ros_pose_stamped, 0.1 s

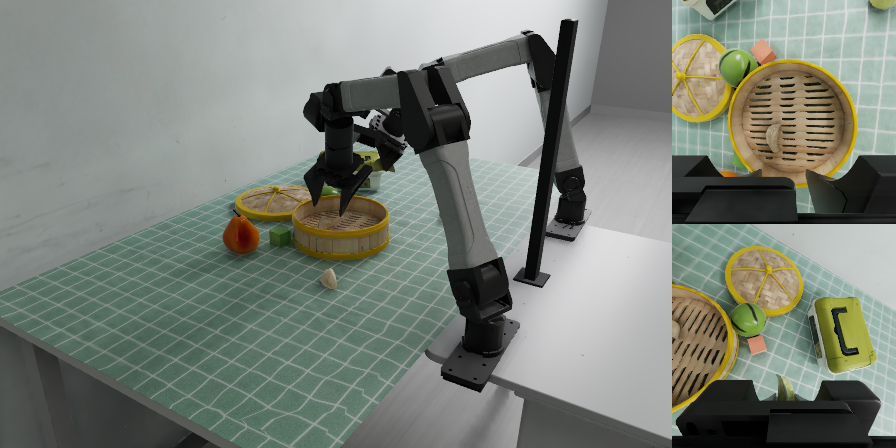R 415 -143 119, 57 1 -82, 35 -91 23, 23. L 413 133 104, 18 -29 -94, -98 -5 -18, 62. Camera -237 1135 594, 49 -77 -41, -85 -53 0
right_pose: {position: {x: 0.4152, y: -0.1429, z: 0.1194}, orientation: {x: 0.932, y: 0.208, z: 0.291, w: 0.059}}
right_gripper: {position: 0.0225}
left_pose: {position: {x: 0.4128, y: 0.1325, z: 0.1036}, orientation: {x: 0.705, y: -0.687, z: 0.169, w: 0.040}}
left_gripper: {position: 0.0618}

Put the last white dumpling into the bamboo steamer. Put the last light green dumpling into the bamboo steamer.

right_pose: {position: {x: 0.4162, y: -0.1319, z: 0.1200}, orientation: {x: 0.930, y: 0.213, z: 0.294, w: 0.060}}
right_gripper: {position: 0.0000}
left_pose: {position: {x: 0.3851, y: 0.1754, z: 0.1199}, orientation: {x: 0.756, y: -0.629, z: 0.180, w: 0.025}}
left_gripper: {position: 0.0616}
